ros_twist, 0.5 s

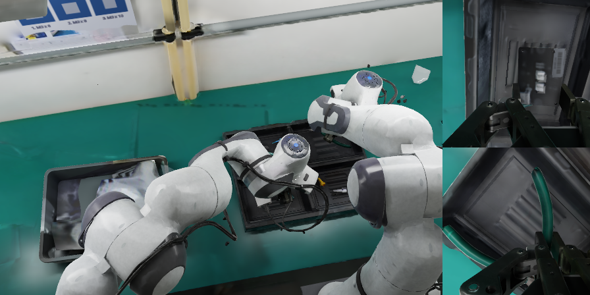R 518 -441 82, 2 4 -100, -67 74 1, 12. L 365 -217 84, 0 0 -100, 100 8 0, 47. Camera 2 30 1260, 42 -8 -90, -18 -98 0

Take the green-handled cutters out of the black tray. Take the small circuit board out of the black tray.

right_twist: {linear: {x: 0.001, y: -0.019, z: 0.001}, angular: {x: 0.00, y: 0.00, z: 0.00}}
right_gripper: {position: 0.000}
left_twist: {linear: {x: 0.000, y: 0.016, z: 0.001}, angular: {x: 0.00, y: 0.00, z: 0.00}}
left_gripper: {position: 0.006}
